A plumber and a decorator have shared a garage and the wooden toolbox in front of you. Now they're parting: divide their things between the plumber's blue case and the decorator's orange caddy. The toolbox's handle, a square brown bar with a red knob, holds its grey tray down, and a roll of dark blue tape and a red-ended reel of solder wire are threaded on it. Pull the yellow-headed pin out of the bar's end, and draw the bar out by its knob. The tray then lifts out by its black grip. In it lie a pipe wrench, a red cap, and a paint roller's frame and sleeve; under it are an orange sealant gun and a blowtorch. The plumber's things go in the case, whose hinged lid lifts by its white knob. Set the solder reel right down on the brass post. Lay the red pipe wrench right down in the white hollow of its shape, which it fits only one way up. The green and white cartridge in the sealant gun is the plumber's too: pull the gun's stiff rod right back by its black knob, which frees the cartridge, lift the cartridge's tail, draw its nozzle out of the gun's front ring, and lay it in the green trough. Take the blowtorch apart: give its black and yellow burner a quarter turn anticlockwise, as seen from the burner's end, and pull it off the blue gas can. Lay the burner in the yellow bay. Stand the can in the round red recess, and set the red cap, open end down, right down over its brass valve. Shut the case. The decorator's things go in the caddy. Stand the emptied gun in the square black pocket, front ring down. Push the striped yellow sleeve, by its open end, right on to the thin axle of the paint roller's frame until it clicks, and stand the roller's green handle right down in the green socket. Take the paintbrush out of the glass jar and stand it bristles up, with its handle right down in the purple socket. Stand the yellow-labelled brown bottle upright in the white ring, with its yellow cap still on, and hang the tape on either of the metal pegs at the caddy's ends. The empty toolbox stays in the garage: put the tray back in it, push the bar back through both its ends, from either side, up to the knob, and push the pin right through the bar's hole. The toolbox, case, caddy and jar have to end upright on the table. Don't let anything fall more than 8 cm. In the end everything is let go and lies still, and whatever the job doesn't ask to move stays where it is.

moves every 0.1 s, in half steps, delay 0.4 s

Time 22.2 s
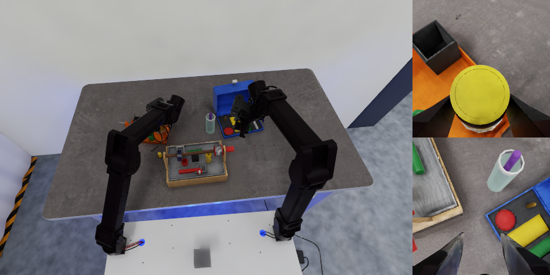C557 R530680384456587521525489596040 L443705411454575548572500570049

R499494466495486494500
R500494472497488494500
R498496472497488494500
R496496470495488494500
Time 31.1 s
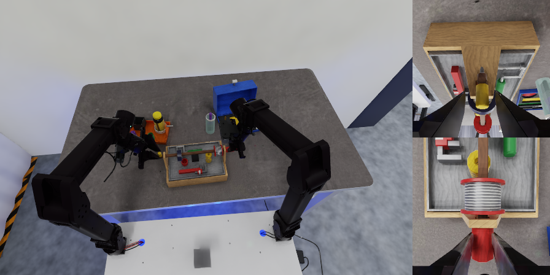C557 R524690363469595497487499599021 L456686353558581508488499599025

R500504500 L498504500500500500488
R500504500 L498504500
R500504500
R500504500
R500504500
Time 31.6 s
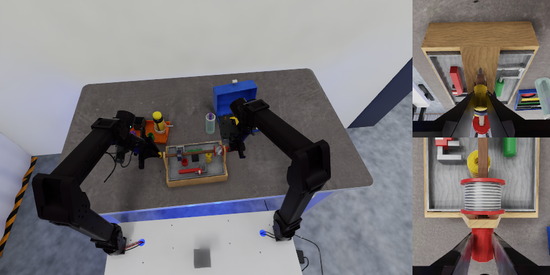C557 R524690363469595497487500599021 L456687354559581508487499599013

R500504500
R500504500
R500504500
R500504500
R500504500
R500504500
R500504500
R500504500
R500504500
R500504500 L500488500
R500504500 L498476500
R500504500 L498460502
R502504500 L498452502500500502490
R502504500 L483464513507508515490
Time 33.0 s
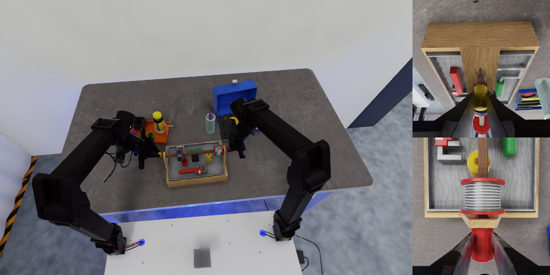C557 R524690362469595497487500599021 L456687354559581508487499599013

R502504500 L468482523512516527490
R502504500 L464498525513520533490
R502504500 L462506523513522535490
R502504500 L464512521513522535490
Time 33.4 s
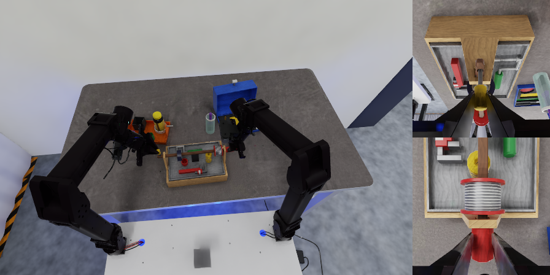C557 R524690363469595496487500599021 L455680354557582508488498599013

R502504500 L464516521513522535490
R502504500 L464522519515522533490
R502504500 L464524519515524533490
R502504500 L464530519515524535490
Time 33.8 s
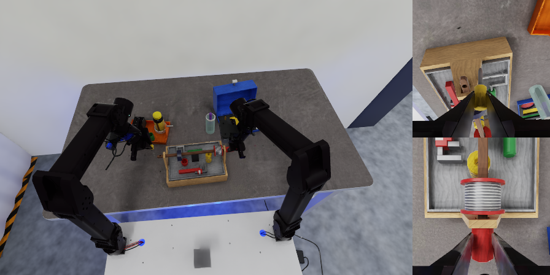C557 R524690363469595496487500599021 L448681359539592509501490599013

R502504500 L464532519517524536490
R502504500 L464536519517522536490
R502504500 L464534519517522534490
R502504500 L464534519519522534490
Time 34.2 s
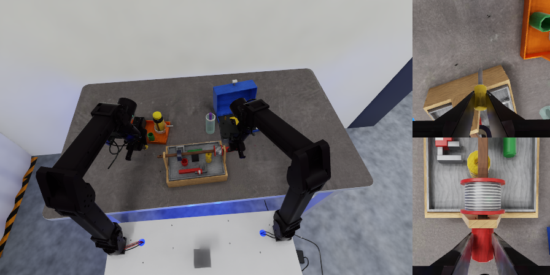C557 R524690363469595496487500599021 L440685361519597512518485597013

R502504500 L464534519519522536490
R502504500 L464534521519524536490
R502504500 L464534523519524536490
R502504500 L466534523519522536490
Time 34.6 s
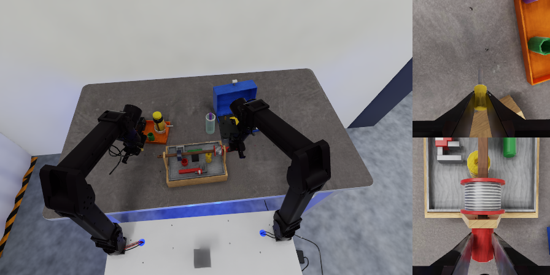C557 R524690363469595496487500599021 L434693363501599517532484593013

R502504500 L466532525519522534490
R502504500 L466528527519522534490
R502504500 L465524529519522536490
R502504500 L465520531521522536490
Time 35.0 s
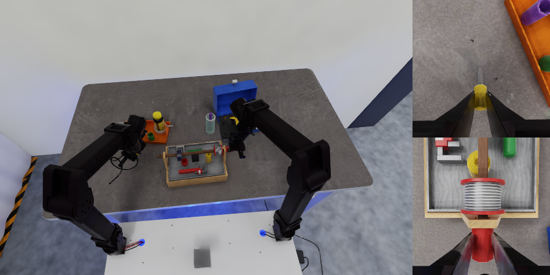C557 R524690362469595496487500599021 L425702364480594527551487585013

R502504500 L467518531519522534490
R502504500 L480506526514516521490
R502504500 L486506523513510515490
R502504500 L490512519511508511490
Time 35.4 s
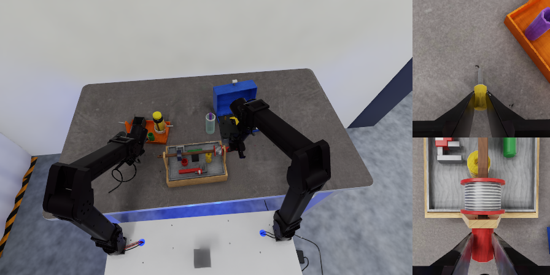C557 R524690362469595496487500599021 L418710366464585538564493576013

R502504500 L493516517509506511490
R502504500 L495510518509506509490
R502504500 L497504516508504505490
R502504500 L499506514506502502490
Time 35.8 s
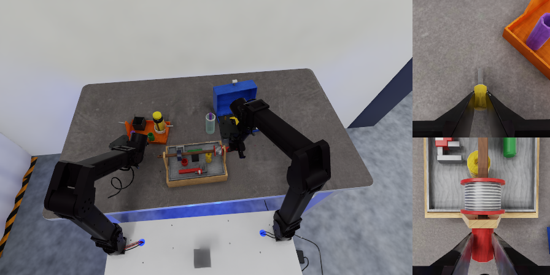C557 R524690362469595496487500599021 L414713368456577547572499570013

R502504500 L501508512
R502504500 L503510510
R502504500 L503508510
R502504500 L503504510504500498516
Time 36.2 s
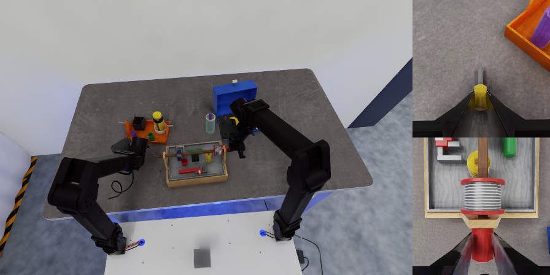C557 R524690362469595496487500599021 L412717369454574549574501567013

R502504500 L503500508504502496516
R502504500 L505500506502502496513
R502504500 L507498509
R502504500 L507496509504502496500
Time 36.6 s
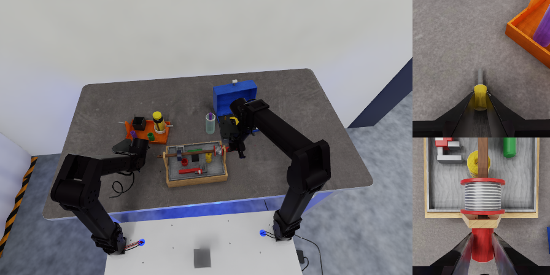C557 R524690362469595496487500599021 L412719370453573550574502568014

R502504500 L507496509504502496500
R502504500 L507496509
R502504500 L506496504
R502504500 L504496504
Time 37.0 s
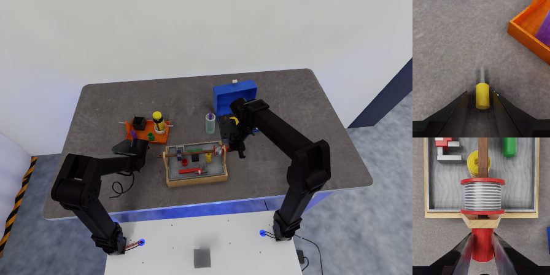C557 R524690362469595496487500599021 L411719369452573549574502568027

R502504500
R502504500
R502504500
R502504500
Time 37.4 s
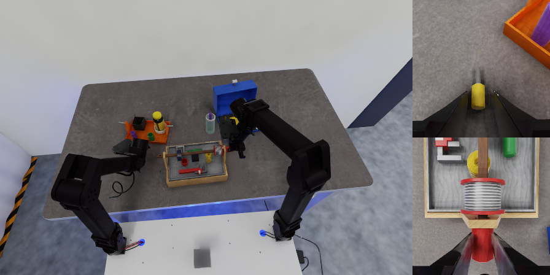C557 R524690362469595496487500599021 L412719370454573551574501567027

R502504500
R502504500
R502504500
R502504500
R502504500
R502504500
R502504500
R502504500 L509476489
R502504500 L520450478
R502504500 L531438468497490494500
R502504500 L533442461491478487500
R502504500 L538450459488470481508
R502504500 L539458461486466479508
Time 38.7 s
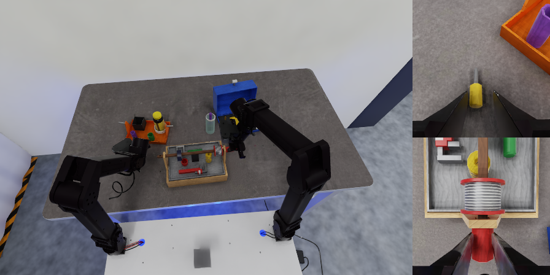C557 R524690362469595496487500599021 L414716370455573552575499567027

R502504500 L545460464484466475509
R502504500 L549460464484468475505
R502504500 L553460466482468472506
R502504500 L555462466482468472500
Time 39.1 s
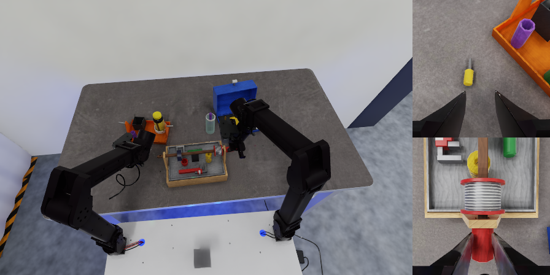C557 R524690362469595496487500599021 L422703366457578545566493575032

L555462468482470472506
R502504500 L555462468482472472505
R502504500 L557464471482472472506
R502504500 L558468473482472472505
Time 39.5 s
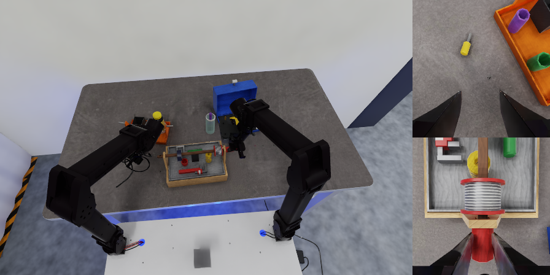C557 R524690362469595496487500599021 L432695363463587534551488585039

R502504500 L558472475482472472506
R502504500 L558474477482472472505
R502504500 L560480479482472472506
R502504500 L558488479482474474500
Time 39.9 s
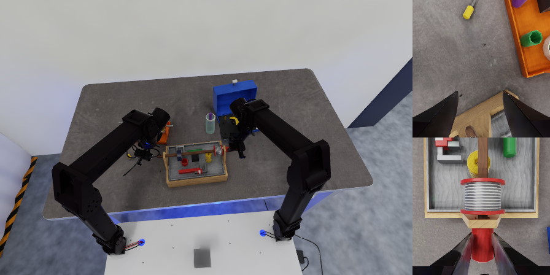C557 R524690362469595496487500599021 L444686360477595523533486593046

R502504500 L536496483487482485500
R502504500 L529502486487484487505
R502504500 L531504491489482485505
R502504500 L535506491489484483500
